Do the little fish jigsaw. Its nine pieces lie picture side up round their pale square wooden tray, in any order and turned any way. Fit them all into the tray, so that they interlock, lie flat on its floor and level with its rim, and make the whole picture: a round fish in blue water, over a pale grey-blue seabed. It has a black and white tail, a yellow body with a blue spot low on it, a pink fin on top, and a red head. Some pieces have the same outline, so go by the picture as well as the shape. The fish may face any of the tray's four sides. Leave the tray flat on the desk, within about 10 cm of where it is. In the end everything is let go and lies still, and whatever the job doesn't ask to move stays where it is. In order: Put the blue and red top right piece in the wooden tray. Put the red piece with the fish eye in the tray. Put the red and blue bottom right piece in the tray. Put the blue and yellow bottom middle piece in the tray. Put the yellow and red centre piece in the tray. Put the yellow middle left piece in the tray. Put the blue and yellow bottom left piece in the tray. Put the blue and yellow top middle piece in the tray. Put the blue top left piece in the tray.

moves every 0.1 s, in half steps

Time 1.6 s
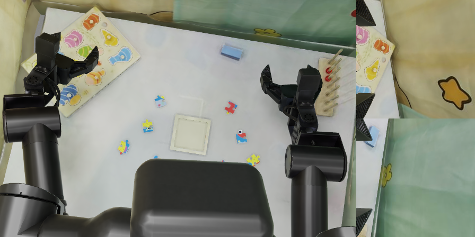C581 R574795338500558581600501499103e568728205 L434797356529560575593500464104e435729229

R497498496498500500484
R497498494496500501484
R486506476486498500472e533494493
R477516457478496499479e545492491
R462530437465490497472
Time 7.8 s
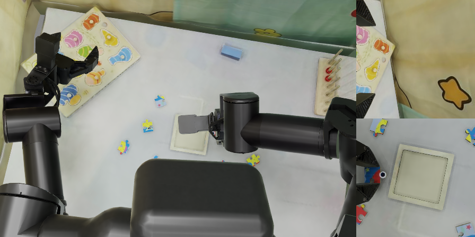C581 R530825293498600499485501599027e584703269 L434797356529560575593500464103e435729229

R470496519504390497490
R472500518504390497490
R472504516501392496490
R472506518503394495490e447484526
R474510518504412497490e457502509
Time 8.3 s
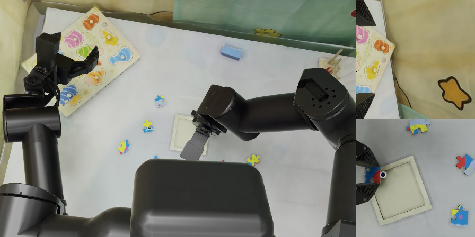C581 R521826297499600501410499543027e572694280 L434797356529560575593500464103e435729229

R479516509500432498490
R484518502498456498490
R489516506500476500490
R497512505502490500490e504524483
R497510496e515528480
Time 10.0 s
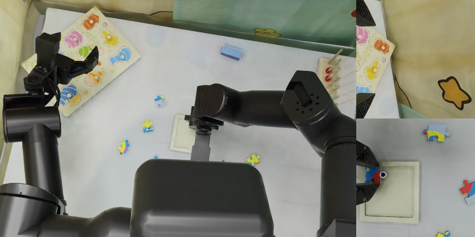C581 R518830298500600500401500515027e567698278 L434797356529560575593500464103e435729229

R499502504e508514489
Re510514488
R499502496
hold
hold
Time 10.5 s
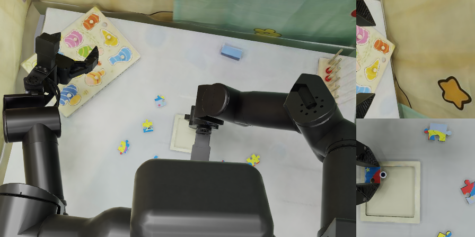C581 R518830298500600500401500515027e568700277 L434797356529560575593500464103e435729229

hold
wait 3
R500500500500500500516
R500500500500500500516
R500500500500500500513
R500500500500500500505
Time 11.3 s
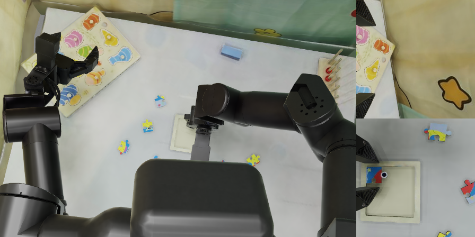C581 R518830298500600500401500515041e568699277 L434797356529560575593500464103e435729229

hold
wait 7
R500494500
R502490502
R521476519500510500500
R539466532500520500500
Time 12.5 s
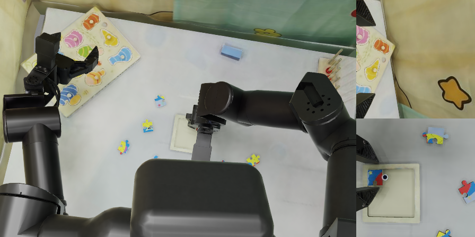C581 R521827299500600499402500519041e571698277 L434797356529560575593500464103e435729229

R571474556502534500500e565492488
R591484569502542500500e562500481
R588508558500540500500
R568524546500532500500
R536528523500518500500
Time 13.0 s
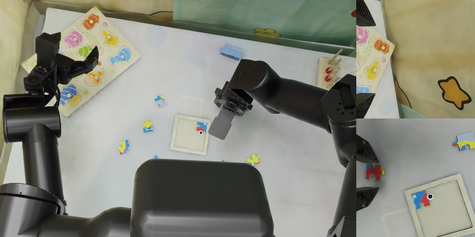C581 R539827312501600500412500547041e580698274 L434797356529560575593500464103e435729229

R518524511500508500500
R500516500
R500510502
R498506500
hold
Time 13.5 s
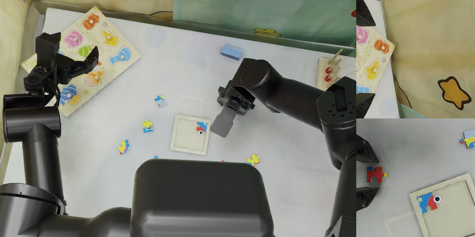C581 R541830313500600500413500549041e578700274 L434797356529560575593500464103e435729229

hold
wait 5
R502504500
R502508500500502500500
R504510499
R502510500
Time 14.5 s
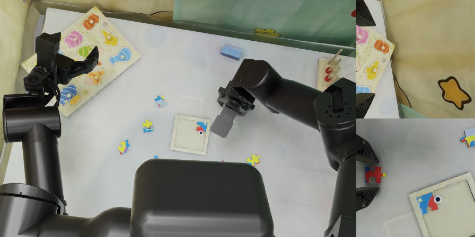C581 R541832313500600500413500549041e577701273 L434797356529560575593500464103e435729229

R502504500500502500471
R500502500500502500471
R500500502500500500478
R501498504502500500486
R500496502502500500486
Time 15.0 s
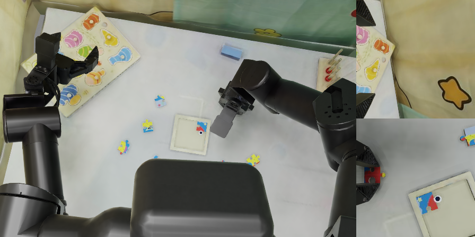C581 R540832313500600500413500550027e577701273 L434797356529560575593500464103e435729229

R502496500500500500486
R505496505e495504497
R503498506e495506497
hold
hold
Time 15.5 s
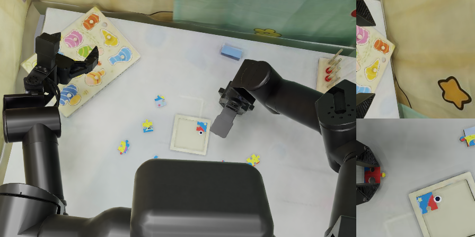C581 R541832313500600500413500550027e578702273 L434797356529560575593500464103e435729229

hold
hold
R500494500
R500490498500504500490
R486478488500524500490
R473468480500542500490
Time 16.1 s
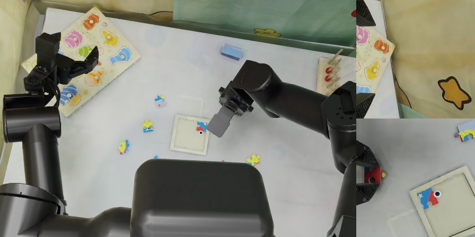C581 R540829312501600500420501560027e580702271 L434797356529560575593500464103e435729229

R446470453500564502490
R434476437500584502490
R419488419499596504490
R412496416499602504490
R420508423497588505490e436578425
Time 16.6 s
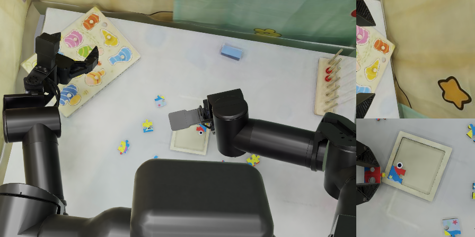C581 R525825298502600502486499599027e579712260 L434797356529560575593500464103e435729229

R429518432497572507490e430568426
R461524455497546505490
R479524471496524501490
R497516492500510498490
R497512494
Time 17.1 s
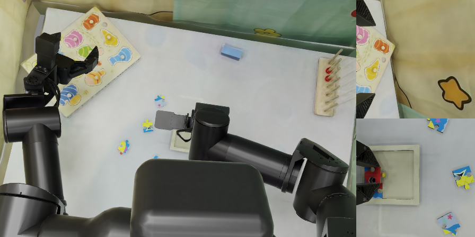C581 R517829291500600500515500599027e569721250 L434797356529560575593500464103e435729229

R502506498
hold
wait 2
R498502502
hold
hold
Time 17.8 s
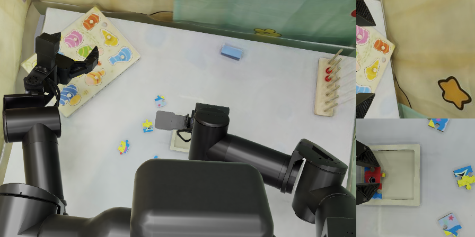C581 R517830291501600500515500599027e569721250 L434797356529560575593500464103e435729229

hold
hold
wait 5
R500500500500500500516
R500500500500500500516
R500500500500500500513
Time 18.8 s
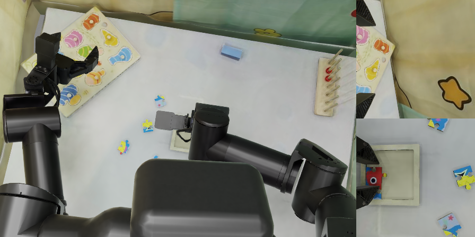C581 R517830291501600500515500599039e569721250 L434797356529560575593500464103e435729229

R500500500500500500505
hold
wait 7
R500496498
R499492496
R492480477500492500500
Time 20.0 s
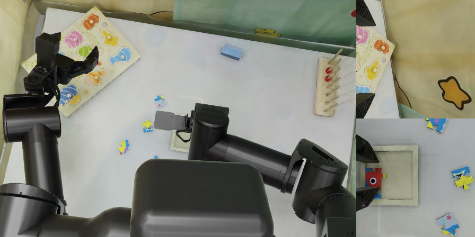C581 R516829290500600500515500599041e569721250 L434797356529560575593500464103e435729229

R488472459500484500500
R475476427500470500500
R470480405500462500500
R462494384498456500500
R462504384498454500500
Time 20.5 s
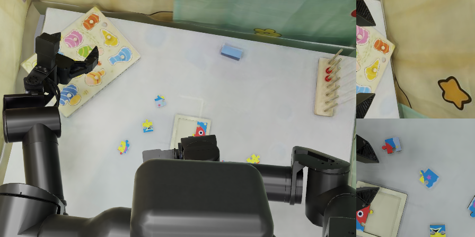C581 R509824270500600500486499599041e573721248 L434797356529560575593500464103e435729229

R469518402498462498500
R474524423500470500500
R486524458500482500500
R496522474498492498500
R499516494e493508483
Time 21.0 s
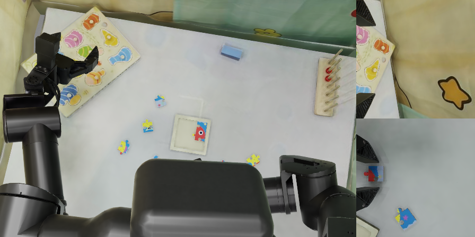C581 R504829257500600500468500595041e570723246 L434797356529560575593500464103e435729229

R501510494e499508482
R503506491
R504502497
hold
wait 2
R502506500
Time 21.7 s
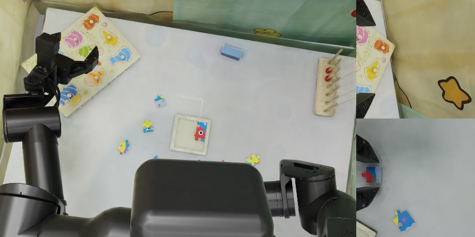C581 R504830256500600500468500595041e570723244 L434797356529560575593500464103e435729229

R502510500500502500500
R502510500
R500508498
R498504498500500500471
R498502498500500500471
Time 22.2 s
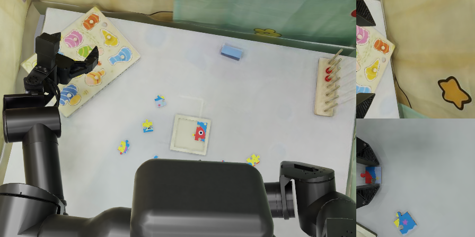C581 R505832256500600500469500595031e570724244 L434797356529560575593500464103e435729229

R498500498500500500478
R500502498500500500487
R500502498500500500487
R500502498500500500487
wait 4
R500496500
R500490502500498500490
R509478519500476500490
R516470538502458500490
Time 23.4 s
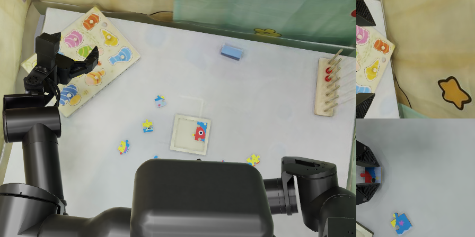C581 R505829257500600499459501591027e571721248 L434797356529560575593500464103e435729229

R531472572504434499490
R535474588502414500490
R548484606506408499490
R549494608506408499490e516426579
R546506592506422497490e498448555
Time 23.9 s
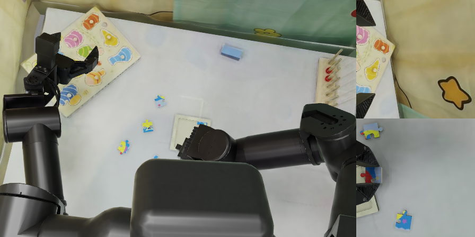C581 R512826276499600499407499537027e578706269 L434797356529560575593500464103e435729229

R538514577505440495490
R519518544502464498490
R510518527502482500490
R505514509502492500490
R503510504e502514488
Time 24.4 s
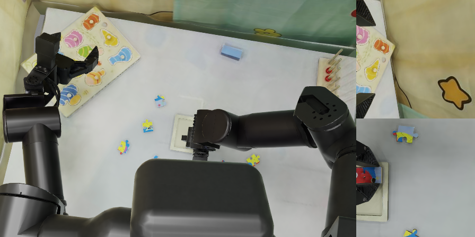C581 R516830284500600501401500514027e574702274 L434797356529560575593500464103e435729229

R500504500e504514487
R499502496
hold
hold
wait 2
R500500498500500500516
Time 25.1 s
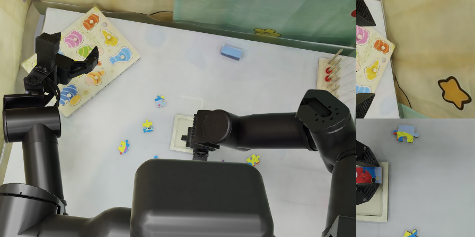C581 R516830284500600501401500514028e575703272 L434797356529560575593500464103e435729229

R500500498500500500516
R500500500500500500513
R500500500500500500505
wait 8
R500502498
R499502496
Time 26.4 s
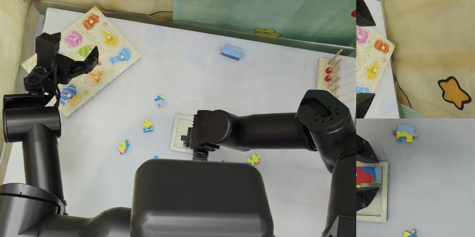C581 R516830284500600500401500514041e575704272 L434797356529560575593500464103e435729229

R499504496
hold
R500502500500502500494
R500502502500502500494e506512487
R500502500500500500477e506512487
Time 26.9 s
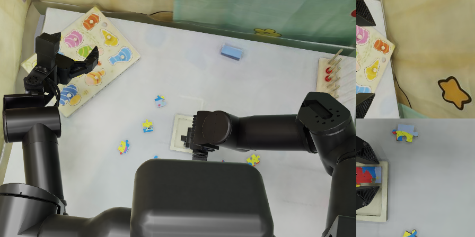C581 R516831284500600501401500514035e575704271 L434797356529560575593500464103e435729229

R499502496498502500479
R500500498500500500485
R500500500500500500494
hold
hold
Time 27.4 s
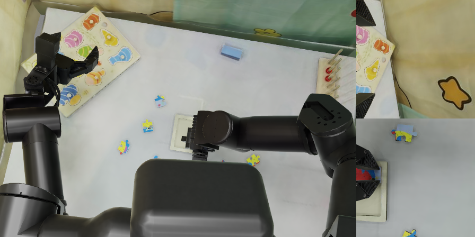C581 R516830283500600500401500514017e575705270 L434797356529560575593500464103e435729229

hold
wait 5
R500502500500500500525
R500502500500500500525
R500500500500500500519
R500500498500500500507
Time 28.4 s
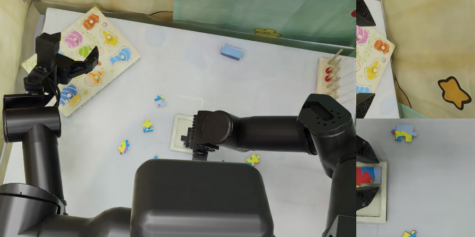C581 R516831284500600500401500515041e575705270 L434797356529560575593500464103e435729229

hold
hold
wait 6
R500494500
R502490500
R514478488500504502500
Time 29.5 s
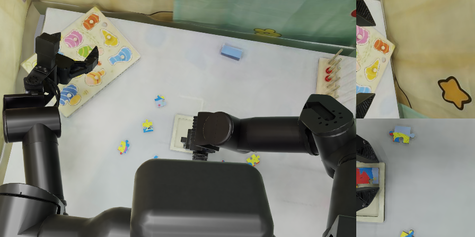C581 R517829282500600500401500515041e577705269 L434797356529560575593500464103e435729229

R529468477500508502500
R553474451500512500500
R567482435500516500500
R566504431498514500500e569506447
R554520439498512500500e547512450
